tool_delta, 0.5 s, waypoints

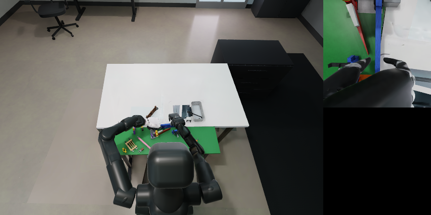R 76 1158 631, -16 99 -3, -15 0 99, 24, tips 2 91 167, 2 135 185, -10 96 122, -27 101 119, -48 106 117. L -37 1132 554, 4 100 -1, 97 -3 23, 26, tips -4 102 164, -3 147 172, 7 110 114, 24 113 115, 42 111 114. Camera 1249, 1 83 56, 100 -1 0

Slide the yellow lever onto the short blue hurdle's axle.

R560495481481476455506t500501500i500499500 L485410481456495460506t500501500i500499500
